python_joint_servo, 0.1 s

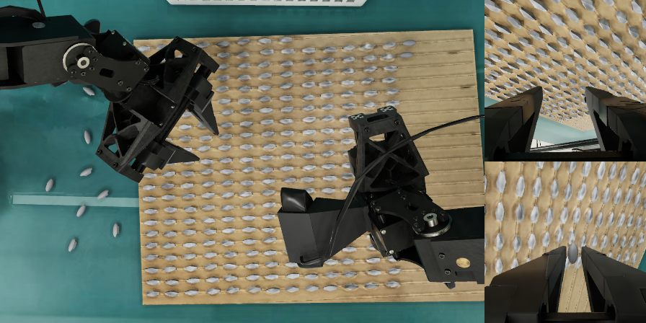R joints 9 5 28 -30 57 10, 33 -114 81, 41 11 -91, 87 24 42, 6. L joints 21 3 33 -38 42 -99, 54 83 87, -28 -42 -86, 83 -56 0, 29. Camera -5 10 686, 5 3 -100, 1 -100 -3
right.servo_j([0.159, 0.093, 0.495, -0.528, 0.994, 0.181])
right.gripper.move(0.006)
left.servo_j([0.367, 0.051, 0.580, -0.664, 0.730, -1.730])
left.gripper.move(0.029)

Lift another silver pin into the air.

right.servo_j([0.035, 0.049, 0.575, -0.442, 0.924, 0.083])
right.gripper.move(0.002)
left.servo_j([0.410, 0.007, 0.663, -0.636, 0.662, -1.826])
left.gripper.move(0.028)
